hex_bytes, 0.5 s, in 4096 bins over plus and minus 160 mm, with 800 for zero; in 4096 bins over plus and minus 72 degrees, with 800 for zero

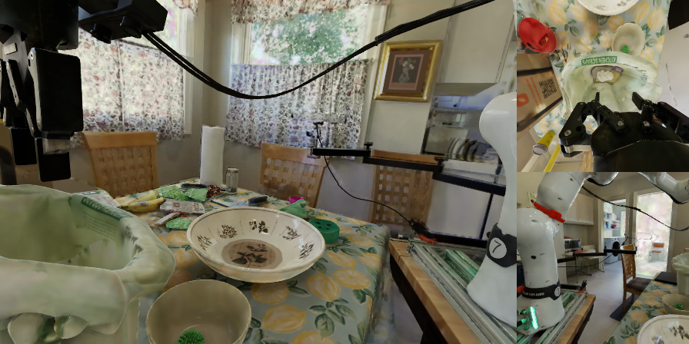R -207 66 238, -1 100 0, 81 1 -58, 76. Camera 346, 2 22 98, 100 -8 0

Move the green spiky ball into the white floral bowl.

D689997C97C07A89135D2
